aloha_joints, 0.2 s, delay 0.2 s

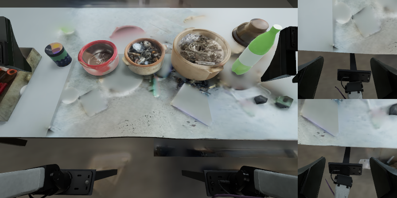R joints -12 85 106 -89 -9 -9, 263 -342 288, 40 7 -91, 0 -100 -7, 82. L joints 12 86 110 -86 5 9, 278 361 305, 47 2 -88, 3 -100 -1, 85. Camera 55 0 564, 45 1 -89, 1 -100 0
[0.216, 1.495, 1.913, -1.501, 0.080, 0.161, 0.98, -0.201, 1.483, 1.849, -1.545, -0.149, -0.159, 0.95]

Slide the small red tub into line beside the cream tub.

[0.216, 1.495, 1.913, -1.501, 0.080, 0.161, 0.99, -0.204, 1.472, 1.856, -1.499, -0.129, -0.159, 0.96]
